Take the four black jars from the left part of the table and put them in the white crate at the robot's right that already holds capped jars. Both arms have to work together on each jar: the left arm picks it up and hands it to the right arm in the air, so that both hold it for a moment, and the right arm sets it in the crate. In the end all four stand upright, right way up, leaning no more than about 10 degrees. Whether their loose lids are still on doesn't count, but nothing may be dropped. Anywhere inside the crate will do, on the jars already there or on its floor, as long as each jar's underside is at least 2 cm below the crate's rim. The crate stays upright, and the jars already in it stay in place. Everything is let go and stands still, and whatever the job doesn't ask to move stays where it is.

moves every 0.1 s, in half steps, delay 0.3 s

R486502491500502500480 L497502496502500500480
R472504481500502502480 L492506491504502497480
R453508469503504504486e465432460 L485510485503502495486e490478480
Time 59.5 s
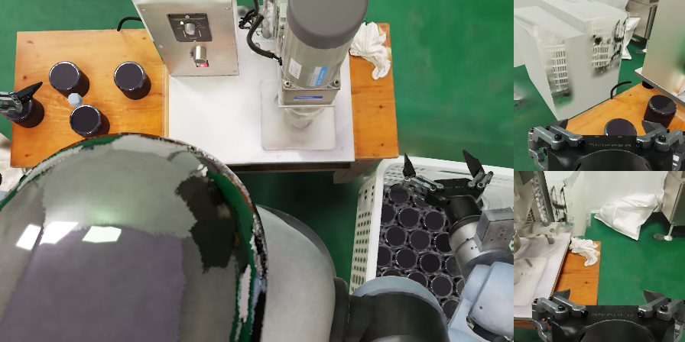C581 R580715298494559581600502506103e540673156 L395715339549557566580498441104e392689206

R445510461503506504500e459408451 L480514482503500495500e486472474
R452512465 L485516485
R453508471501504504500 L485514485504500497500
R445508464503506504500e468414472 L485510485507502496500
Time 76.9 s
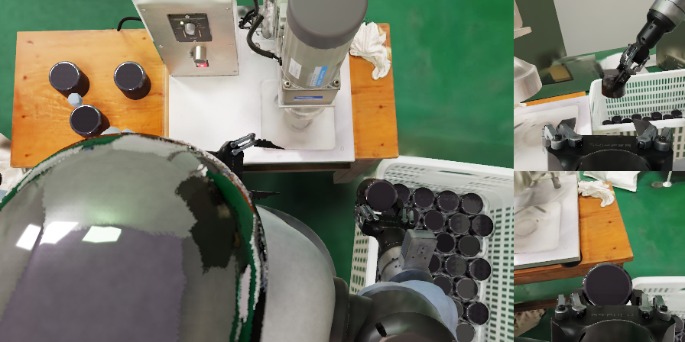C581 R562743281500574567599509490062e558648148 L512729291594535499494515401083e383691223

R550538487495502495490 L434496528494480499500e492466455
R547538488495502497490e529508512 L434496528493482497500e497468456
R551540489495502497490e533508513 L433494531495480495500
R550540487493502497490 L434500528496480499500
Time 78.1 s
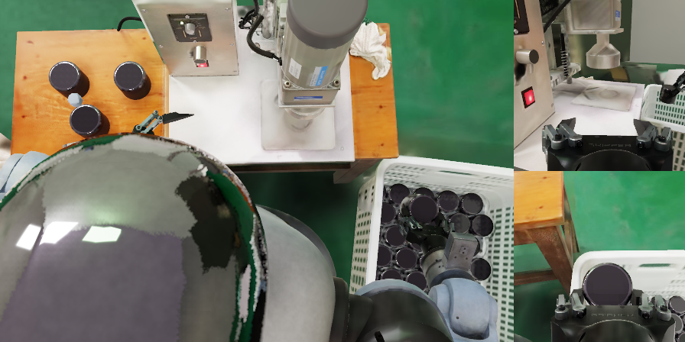C581 R590766276506580560599502486062e570656155 L473725309590528534534504406083e377673203

R535554493493502497490 L432504525496488501500
R528554498 L430506525496490501500e501496494
R525558501496502499490 L430504525498492500500e502500498
R525558501 L430506527500490500500
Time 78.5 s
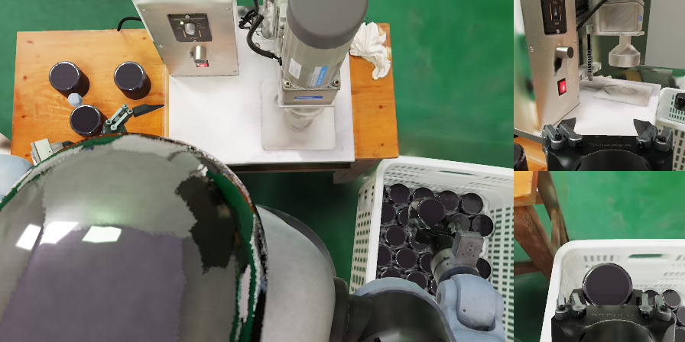C581 R596775275508582557599501486062e573662159 L460725314587528541542502409083e377670201

R517558505496502499490 L430504527500492500500
R511562506 L428506525
R508560507496504501490 L430506525500494500500
R507560505 L430504527500494500500
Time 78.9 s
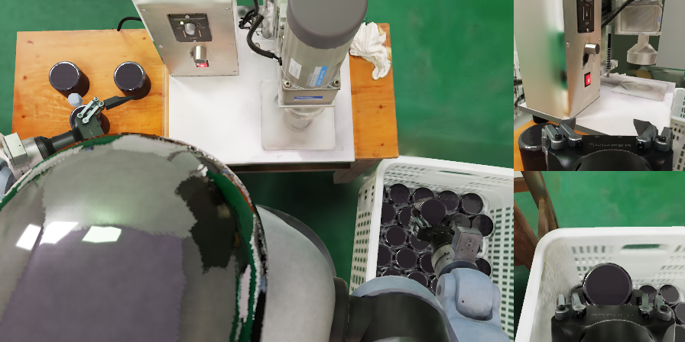C581 R600787276509583555599500485062e575669164 L447725318585527545547500412083e376669201

R506562507 L428506525
R505560505496502499490 L428504527500496502500
R505560503 L428506527
R505562505 L428504525
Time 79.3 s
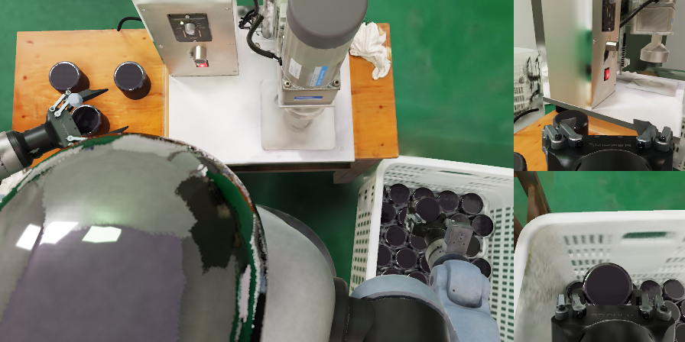C581 R601798279509584554599500483062e574677170 L433725323584527547549500413083e373668204

R505562503498502500490 L430504527500496502500e492510520
R504566499 L430506527e494512520
R504570499 L430502527500494500500
R503568495 L432502527
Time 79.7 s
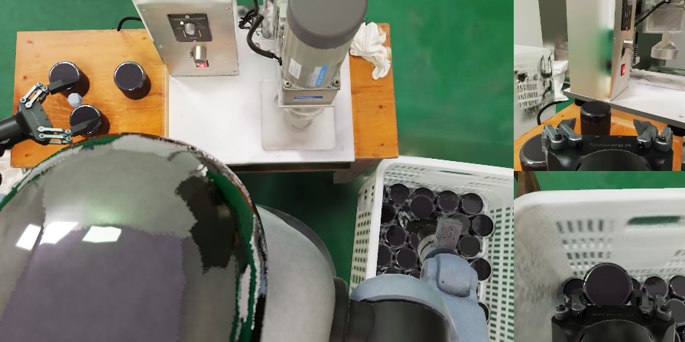C581 R601810280510584553598500482062e573685177 L420726327583528548550500413083e370669209

R505544495 L457502517
R505534493 L464502516
R504534497 L466500513
R501536496e486520521 L466500513
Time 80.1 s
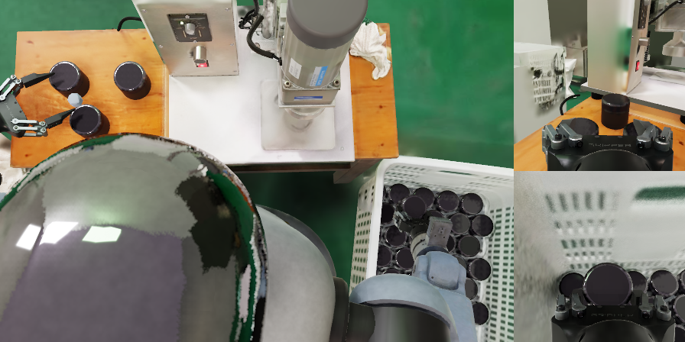C581 R601822281510584553598500482062e571691184 L409727331582528550552500415083e368670213

R503530493 L472500512500496500500e482484514
R505522495 L476500511e482482512
R505518497 L480504504
R502514498 L484504503
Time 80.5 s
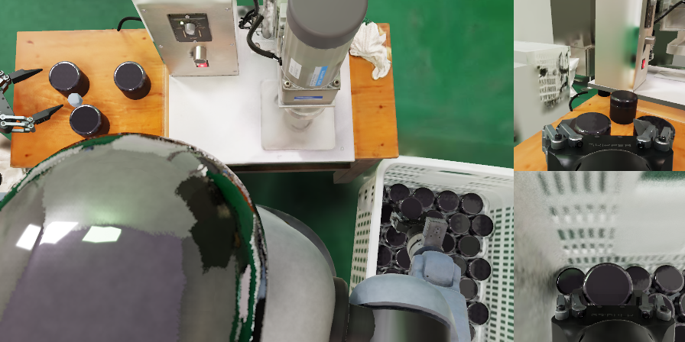C581 R601828281510584553598500482062e569695188 L403726334581527551553500415083e366669216

R501514496 L487502505
R501514496 L489500504
R501512496 L489498504e486484511
R502512498 L487498507e482480512
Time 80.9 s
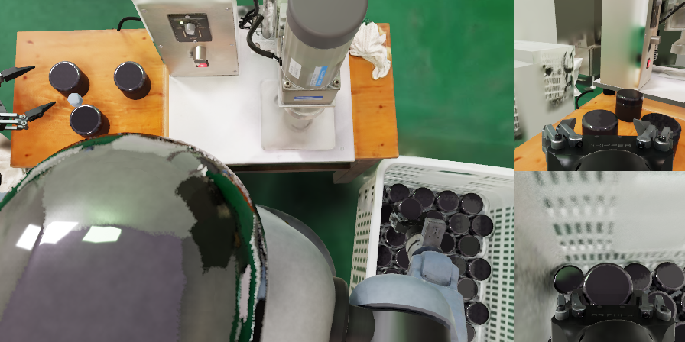C581 R602831281510584553598500482062e569696190 L400727334581528551553500415083e364667218

R502508498 L490504502
R500504498 L494504499
R501502496 L496502501
R501502496
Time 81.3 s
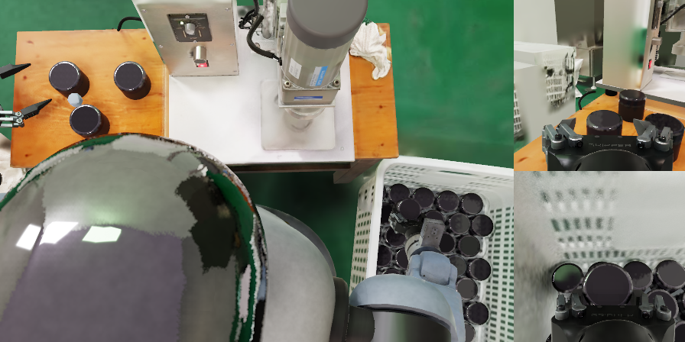C581 R601833281510584553598500482062e568697191 L399727335581528551553500415083e362666219

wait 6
R501514496498502500490 L512518508
R501528494498504500490 L525536513
R499534494 L536550517
R501534496 L539556518
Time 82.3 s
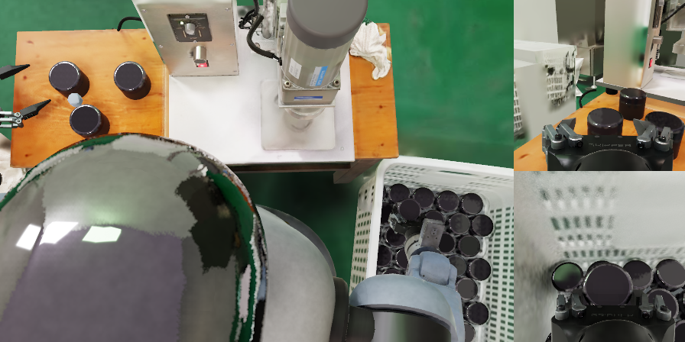C581 R602834280510585552598500481062e568698192 L399728336581528552554500416083e363667220

R503530495 L537554519
R502524498 L532548518
R500516500 L521534514
R500512500 L514522509
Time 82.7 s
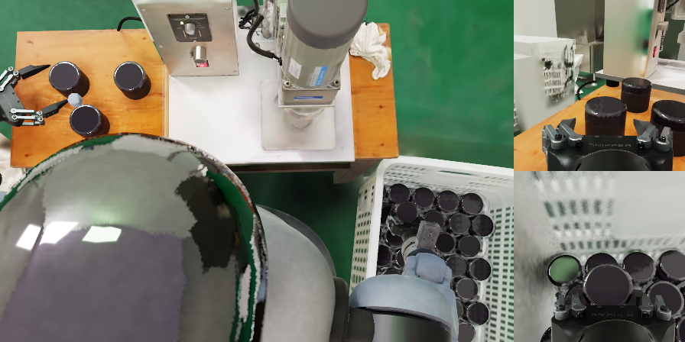C581 R602840279511585552598500480062e567700196 L406739339581528551553500415083e364672224

R500506502500502500519 L507510505500500500462
R500502502500502500519 L504504501500500500462
R500500502500502500515 L500502500500500500472
R502500502500500500505 L502502500500500500484
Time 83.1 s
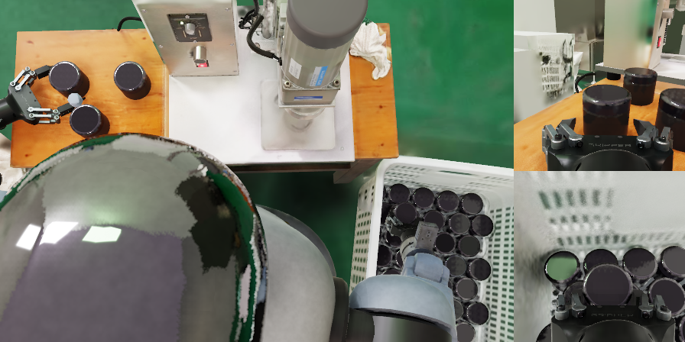C581 R602843279511585551598500480064e566702199 L409744341581528551553500415073e366676227

L502502500500500500484
L502502498500500500484
hold
R498482488 L502486498
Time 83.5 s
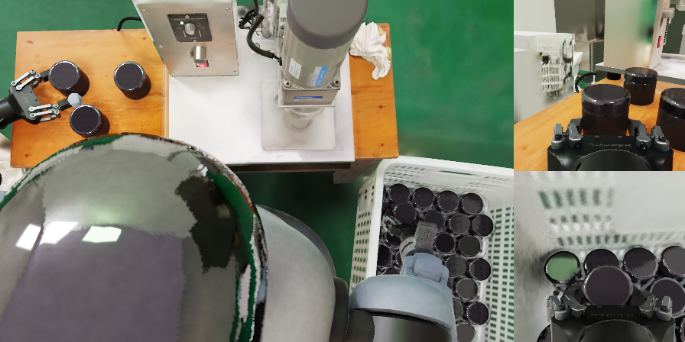C581 R602843279511585552598500480080e566701197 L409744342581528551554500416062e366676227

R495466478 L502472498
R495438468 L500442502
R493416467 L500420502
R493398475 L502412502e491470469
R493390485 L506414499e496474470
R496430499e496464454 L504446499
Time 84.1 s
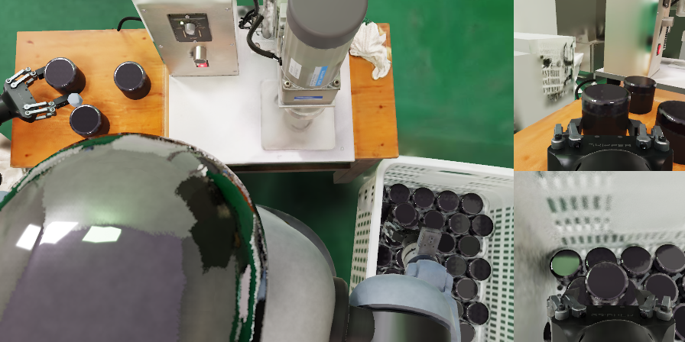C581 R601829272511586551598500479080e568693185 L408733342581528552554499416062e364672223

R497476505e489492486 L504480497
R495498503 L504498497
L504496499
L504496499
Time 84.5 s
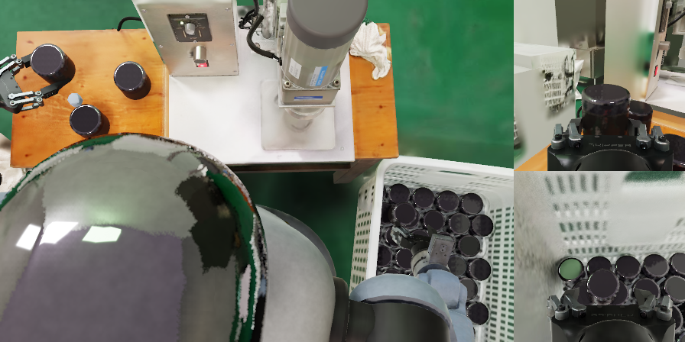C581 R600818271511585552598500480080e568686176 L409724342581528552554500416062e363668220

L502496500
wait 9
R502482500 L518500490
R502464500 L537500480
R502448502504498499500 L555502470500502500490
R501440504 L564502466500504500490
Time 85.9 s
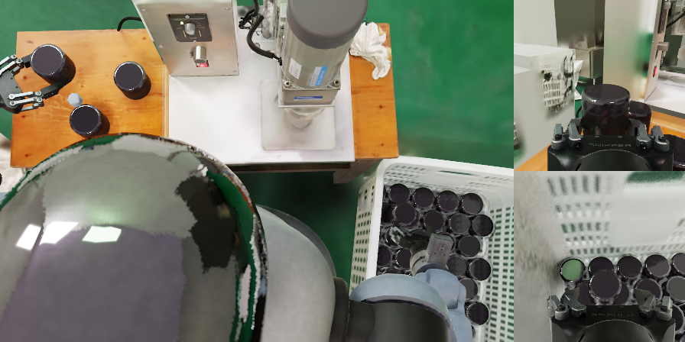C581 R600816271511585551598500480080e568685174 L411724340581528552554500416062e364668218

R501442504 L564500464
R502440508504498499500 L564500464500504498490
R499438506 L566500464
R498442502502496500500 L564500466500504500490
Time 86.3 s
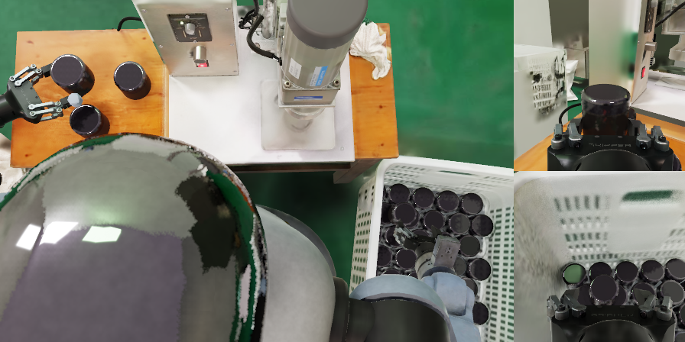C581 R600806271511585552598500480080e569680169 L421724335582528550553500415062e366668214

R499440504 L566500466
R499438504504498499500 L566500466500504500490e527510472
R495440505e493470477 L566500464e527510474
R490442502504498501500 L565496468502506500490
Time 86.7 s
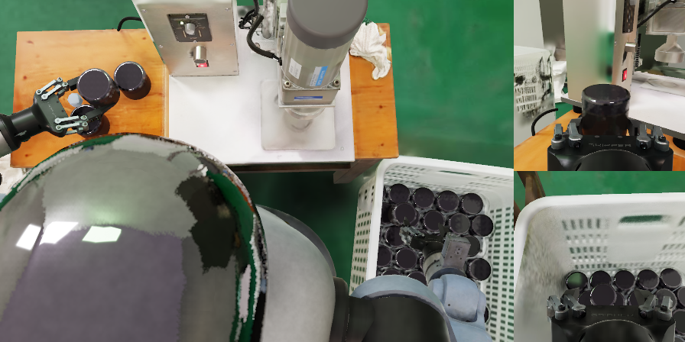C581 R600793271510583554598500482080e570672163 L436725327583528548550500414062e370668207

R486440503504496501500 L568498465502508500490
R484444501504496501500 L565500468500506500490
R478444505506498501500 L567502468500508500490
R474444503506498501500 L569500467502510500490
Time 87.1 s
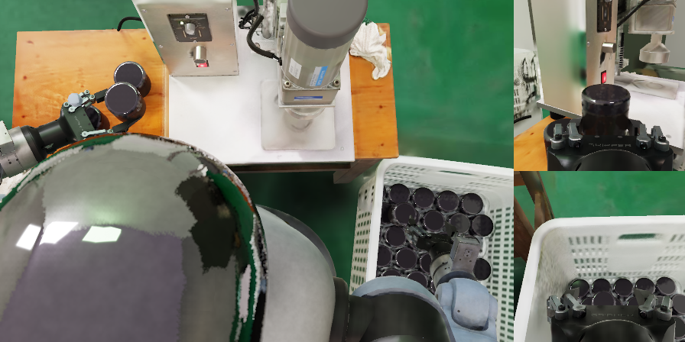C581 R599783271510582556599500483080e569666159 L447725321584528546547501412062e373669204

R474446503506498501500 L567500468502508500490e518512490
R470448504506498501500e473474477 L565498470502510502490e519516492
R464450502508500500500e466474476 L568498471502512502490
R464452502508500500500 L566498474502512502490
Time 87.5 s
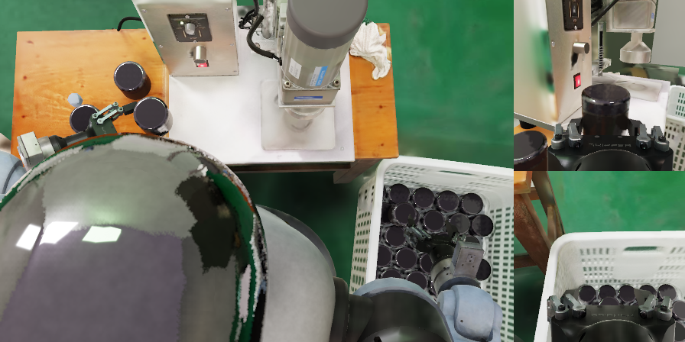C581 R595772271508580559599501485080e566659155 L460726314587529541542502409062e376670202

R461456500508498500500 L568500471504514501490
R457456501508498500500 L570500471504516501490
R457462499506498501500 L568500473504514501490
R455462501508498500500 L568500475504516501490
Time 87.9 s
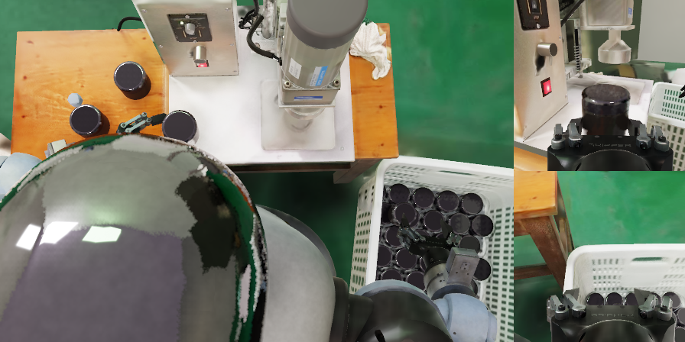C581 R588762271508577564599502486080e561653150 L473726308589531533533504406062e378673203

R453462502511500502500 L570500473504518501490
R451464498509500502500 L568500473505520503490
R453464498509498502500 L568502473505520503490
R451462500509498502500 L570504473507520503490
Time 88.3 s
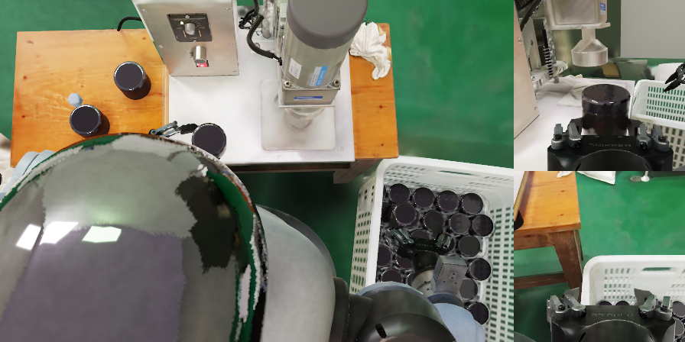C581 R578753271507572569599503486080e555646147 L488728302592532522521507402062e379678208

R453466500507498503500e465472489 L568504473507518503490e522540528
R451464500509500502500e467470491 L568506475504518501490e528542527
R451462500509500502500 L570506475504518501490
R451464498507498503500 L566510476507516503490
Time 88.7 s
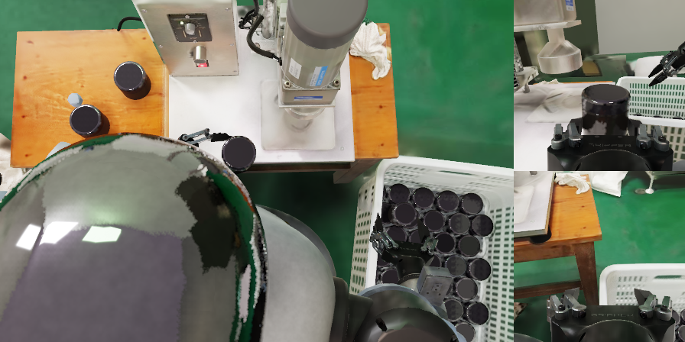C581 R570747271506569572599504488080e549641144 L499729297593534512508511401062e381685213

R453462500509498502500 L568510475507516503490
R453464500509500502500 L570512475505518503490
R453466498509500502500e504460497 L566510476504518501490
R449460499509498504500e512454499 L566512476504516501490
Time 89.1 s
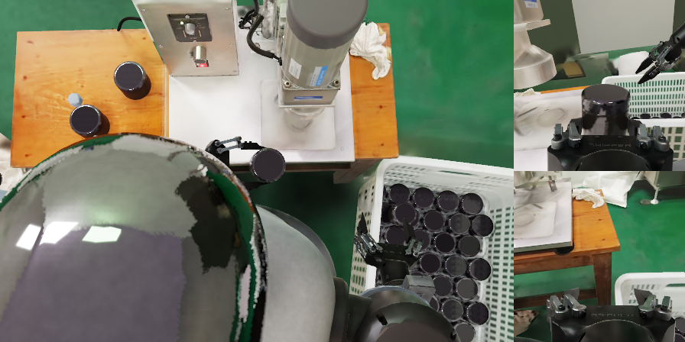C581 R560739271505564576599506489080e545634143 L512731292593536502496515401062e386692220

R442460498509496504500 L566516476505516503490
R449462499509498504500 L561514477505514503490
R467478499 L538508488504508501490
R473480499504500501500e521478502 L530508489502508500490
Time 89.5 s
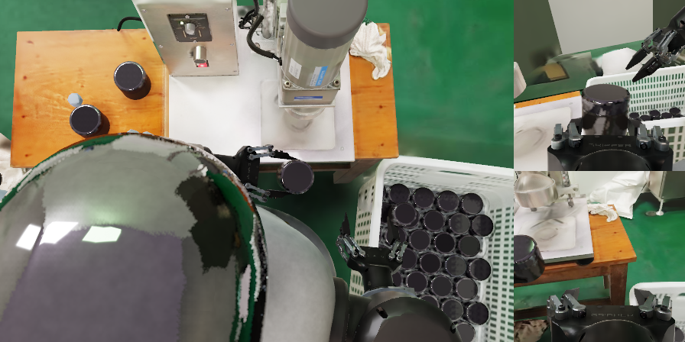C581 R550731270503559581599508491080e543626142 L526734286592539492484518403062e393699226

R473478499e525478503 L532510489502508502490
R469482498503498504500 L532508489504508501490
R478484501505500503500 L527506490502506500490
R482486500 L521506494502504500490
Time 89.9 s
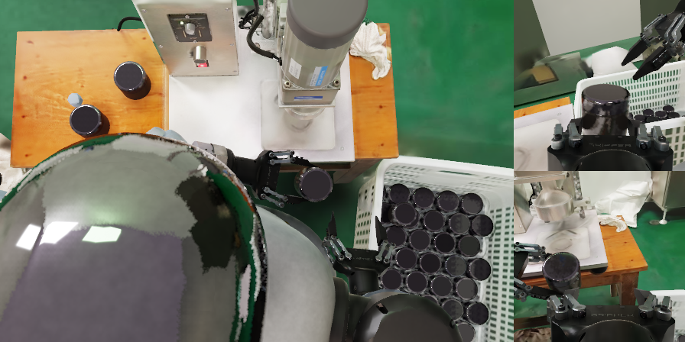C581 R544726270502556583599509491080e543621142 L534736284591540487478520405062e398703231

R485490499502500502500e517490503 L517506494502504502490
R490490500e523492503 L515504495e500504520
R487494499 L513502495e496504521
R490494500 L509504496502504500490
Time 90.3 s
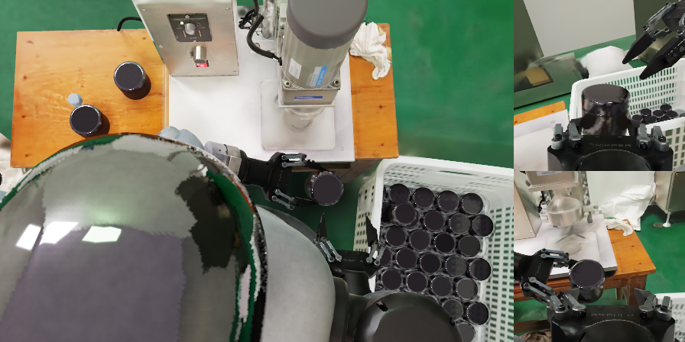C581 R541723270502554584599510491080e544618143 L537737282590540485475521405062e401705233

R490492500502500502500 L511504496
R490492500 L511504496502504502490
R494496499e515498503 L509502496
Re517500503 L504500499
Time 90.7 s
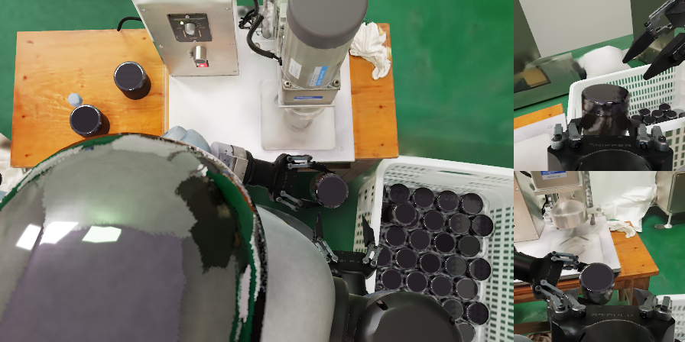C581 R539722270501554584599511492080e546617143 L539738282590541484473522406062e401706236

hold
hold
hold
R494520522492498502500
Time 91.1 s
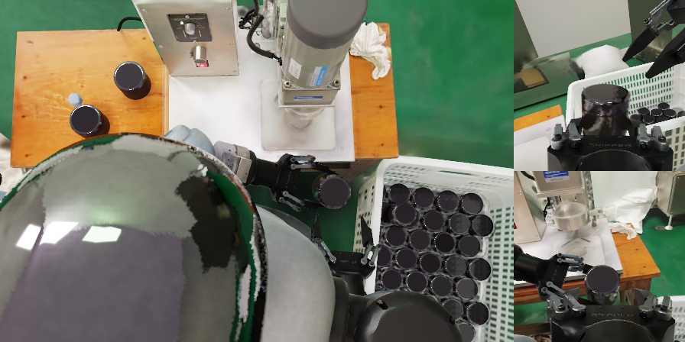C581 R538722270501554584599511492080e547619143 L540738281590541483472522406062e401706237

R492538540486498501500
R495530552488498501500
R496518538492498502500
R498512531494498501500
R499518525492500502500
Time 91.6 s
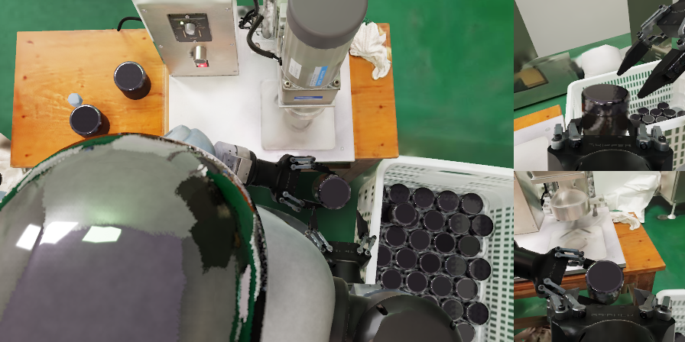C581 R537729275500562579599511492080e548627143 L540738281589541483472522407062e401706237

R499514525494500501500
R498512521
R499510516498500498500
R500510510496500499500
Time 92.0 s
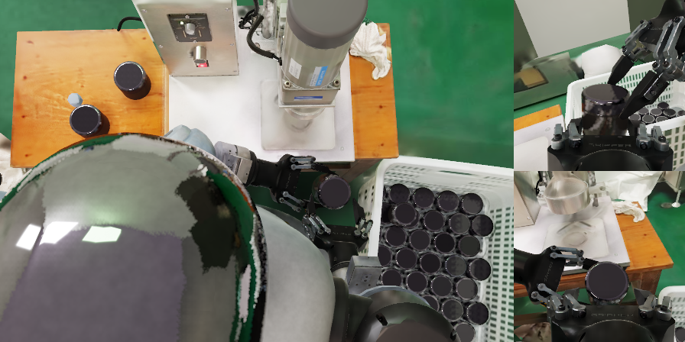C581 R536732280499566575599511492080e548638144 L540738281589541483472522407062e401706237

R500508510496500501500
R501506512
R501506512498500500500
R500508510496500501500
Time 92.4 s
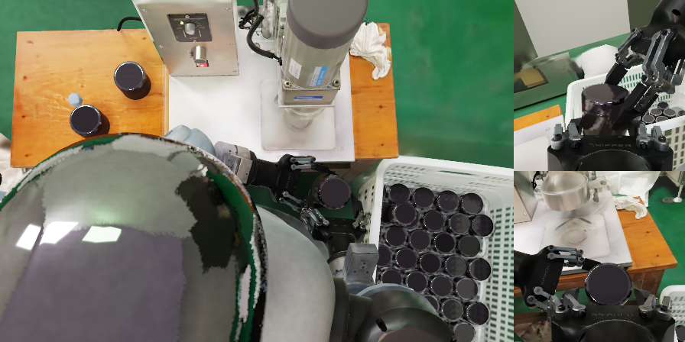C581 R536734282498568573599511492080e548644145 L540738281589541483472522407062e401706237

R501504506
R501500504500500500465
R500500502500500500465e509502502
R500500502500500500475
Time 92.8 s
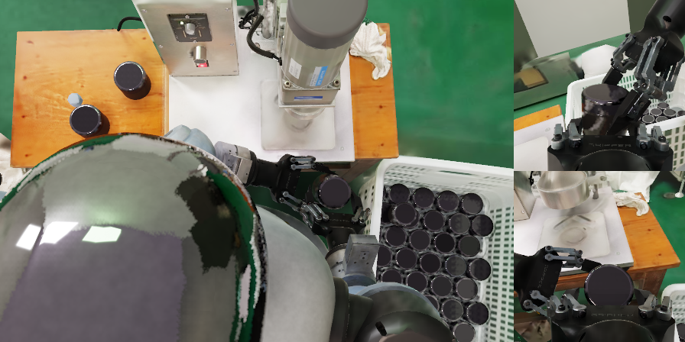C581 R536735284498569572599511492080e548647146 L540738281589541483472522407062e401706237

R496500503500498500483
R498500502500500500483
R498500500500500500483
hold
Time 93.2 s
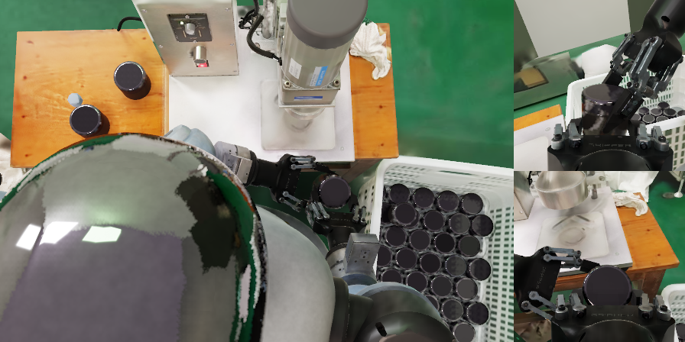C581 R537736284499569572599511492063e549648146 L540738281590541483472522407062e401706237

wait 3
L502500500498500500523
L502500500498500500523
L500502502500500500518
L496504503500498500505
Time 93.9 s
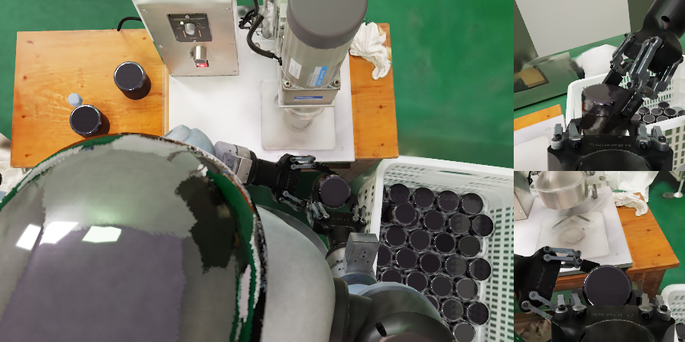C581 R536736284499570572599511492063e549648146 L540738281590541483472522406065e402706237

L496504503
L496506503
L496506503
R520500500 L479498506
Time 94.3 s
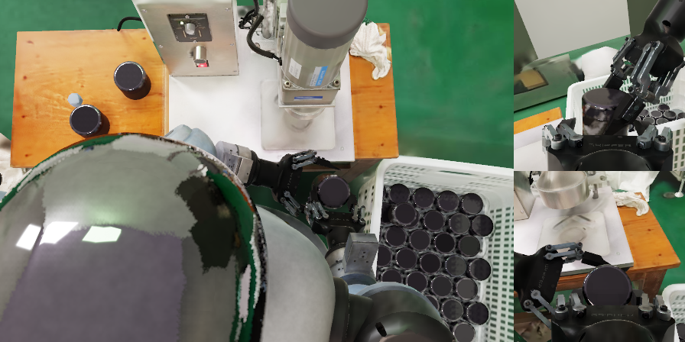C581 R536736284498570572599511492063e550648146 L541737281590540483472522406083e401706237

R540500498498500500490 L461490510
R560504493494500499490 L444484516
R570506493493500497490 L436482518498494500500
R573506495495500497490 L437484519498492500500
R571518489495502497490 L437488521496488501500
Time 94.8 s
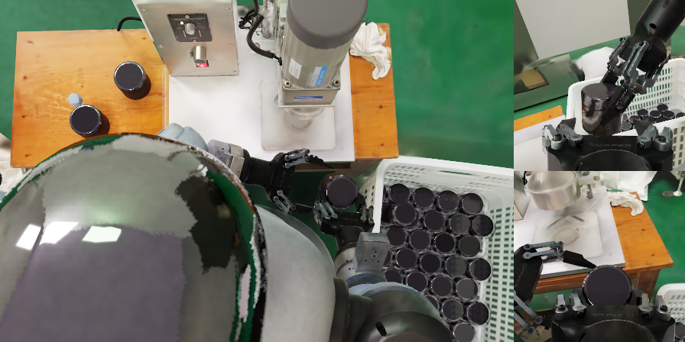C581 R543736283498571570599512491063e551647146 L535735282590540483472521406083e397704236

R571526487495504495490 L436488528496482499500
R567528488493504497490 L438492527493480497500
R565532488495504497490e528504508 L436496528493480497500
R567536488497504495490e531504510 L435500530493478497500
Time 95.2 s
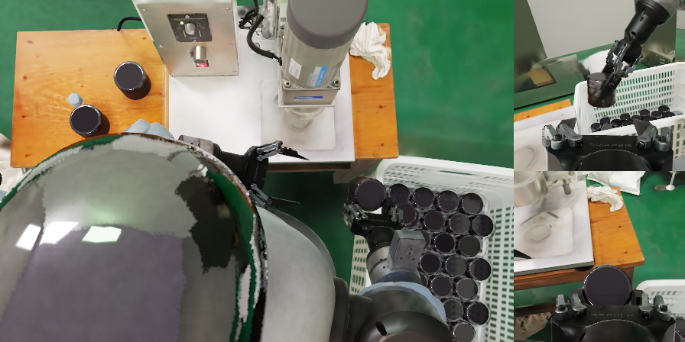C581 R559740281500574567599510489063e556647147 L521730287592537490482519403083e388697230

R562540485495504497490 L437502530493478497500
R561538487495504497490 L436502528494478499500
R563538489495504497490 L432500529494478499500
R563538489495504497490 L434500526494480499500
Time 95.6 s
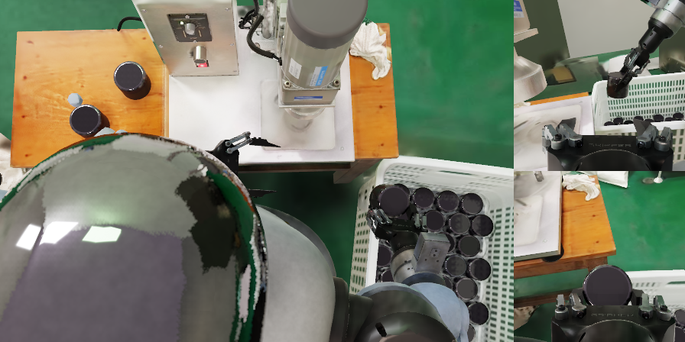C581 R570746279503576565599508487063e560648148 L511728292594534501496515401083e382690222

R565538488495506497490 L434502526494482499500e493466457
R563540487495506497490 L432502529496480499500e497468456
R561538487495504497490 L434502528496480499500
R561540489495504497490 L434504526496482499500
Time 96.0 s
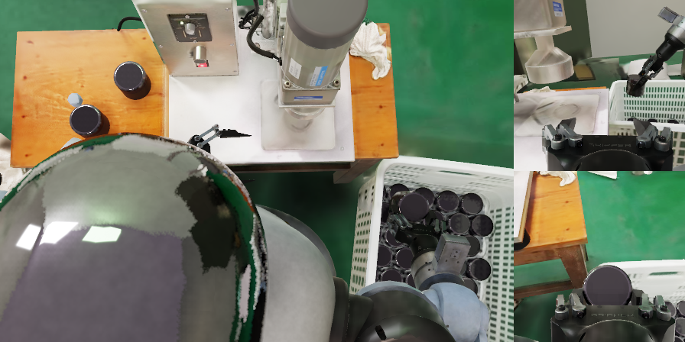C581 R583755276507578562598505483063e564651151 L497727298594531514512510401083e378682213

R563542491495506497490 L432504529496480499500
R561542491496506499490e528516519 L432506527494480499500
R558546492496506499490e531518520 L431506523494482499500
R556550492496506499490 L429506521496484501500
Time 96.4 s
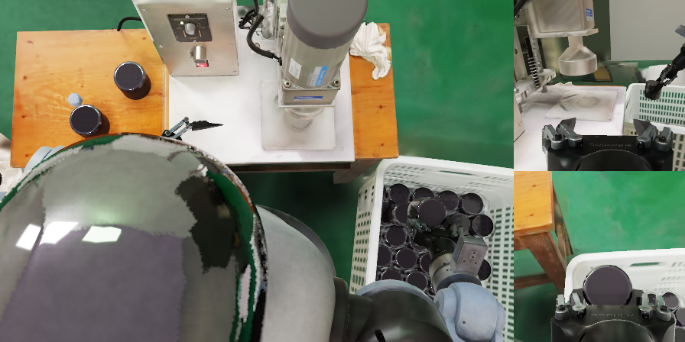C581 R594762274510580559598503480063e567655153 L486725303592529524523507403083e378677207

R551550491496506499490 L431508521496484501500
R552552495496506499490 L430508517496486501500e507480474
R549558498496506499490 L428508515496488501500
R547556500496506499490 L428508517498486500500
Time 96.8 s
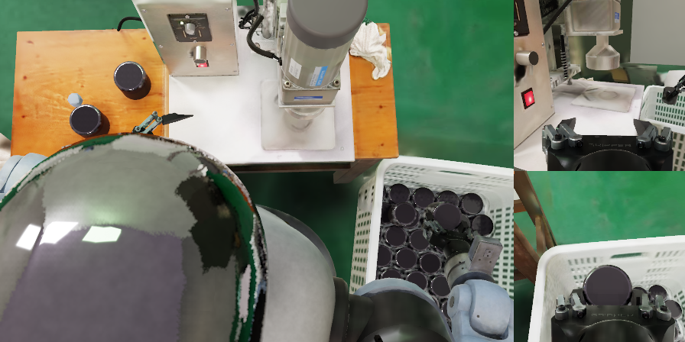C581 R605771272513581557597501476063e572660157 L473724308590528534534504406083e377672202

R541560502496506499490 L427510513498488500500
R540562504498506500490 L426510509496490501500
R536564505498508500490 L426510509496490501500
R536566505496508499490 L428510507498490502500
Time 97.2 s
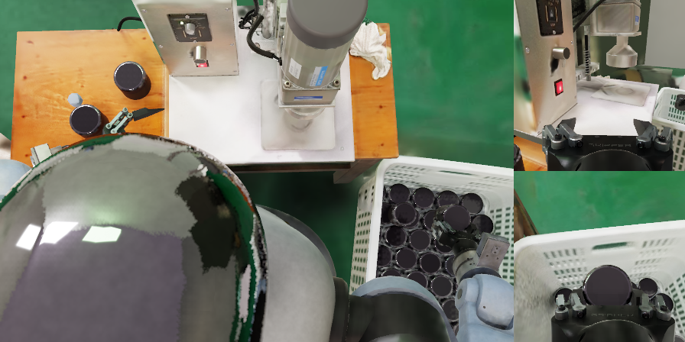C581 R614785273515583554596500472063e575668164 L458724311587527542543502410083e378667198

R530566508496508501490 L425512504498492502500
R528566508498508500490 L427510503498492500500
R526568507498506500490 L425514504496494503500
R521572504 L425514502496494503500
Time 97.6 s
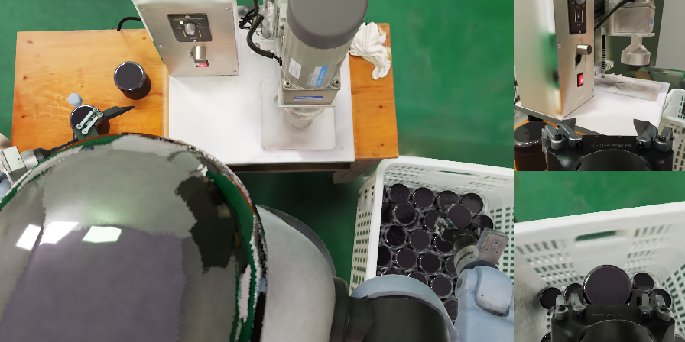C581 R620798274518584551594500467063e576677172 L445724312585526547548501412083e377664197

R521570504498506500490 L425512502498494502500e500496498
R516572501498506500490e487546546 L424512498e500498498
R511570502 L423510502498494502500
R512564498 L427510503499494504500
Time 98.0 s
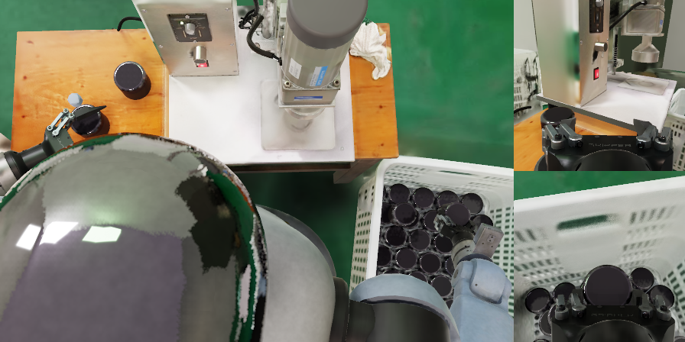C581 R624810276519585550593500464063e575685179 L433725312583526548550500414083e376662196

R509540496 L453510500
R507532496 L461508500
R504532499 L461506498
R502532498 L459508500500496502500
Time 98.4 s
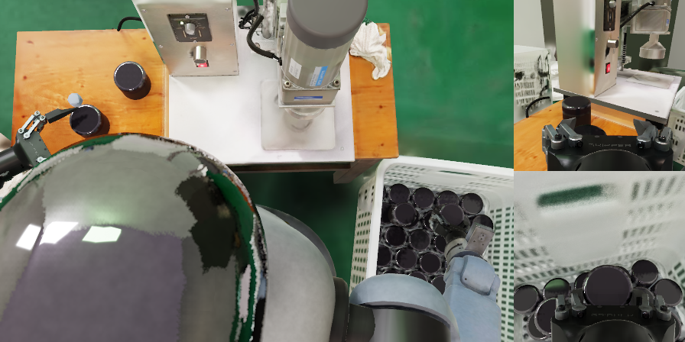C581 R625822276519585550593500463063e574692187 L421726313582527551553500415083e375662197

R502528498 L465508501
R504522499 L473506499
R502516500 L478504501
R502514498 L480504500
